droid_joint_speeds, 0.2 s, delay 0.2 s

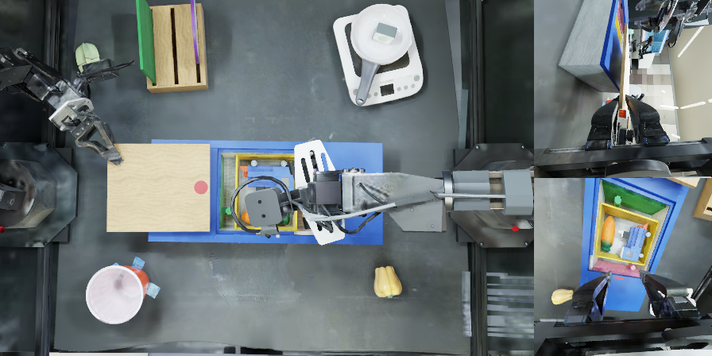R joints 0 2 14 -2 61 -13, 5 -70 141, 4 20 -98, 97 24 9, 52. L joints 73 6 58 -62 89 68, 61 253 123, -67 -72 -19, -15 -13 98, 6. Camera -17 -1 848, 6 -1 -100, 0 -100 1

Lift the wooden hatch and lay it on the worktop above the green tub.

[0.04, 0.22, -0.24, -0.09, 0.16, -0.59, 0.26, 0.01, 0.14, -0.01, 0.00, -0.05, 0.11, 1.00]
